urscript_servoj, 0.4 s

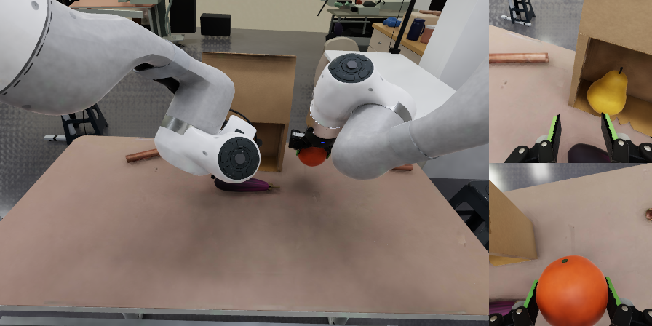R joints -23 -3 49 -133 -34 153 66, 548 -171 119, 50 -8 -86, -16 -99 0, 76. L joints -40 4 -1 -130 85 138 -130, 537 101 105, 79 21 -58, 36 -92 16, 54. Camera -64 33 559, 78 -2 -62, 1 -100 4
servoj([-0.4042, -0.0458, 0.8527, -2.3264, -0.6003, 2.6768, 1.1466]) # right
rq_move(34) # right
servoj([-0.6929, 0.0775, -0.0124, -2.2767, 1.4764, 2.4079, -2.2725]) # left
rq_move(97) # left

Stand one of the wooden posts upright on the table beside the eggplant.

servoj([-0.3531, 0.0376, 0.9292, -2.2748, -1.1452, 2.6033, 1.7091]) # right
rq_move(151) # right
servoj([-0.6297, -0.0320, 0.0401, -2.3670, 1.3458, 2.5402, -2.2469]) # left
rq_move(96) # left
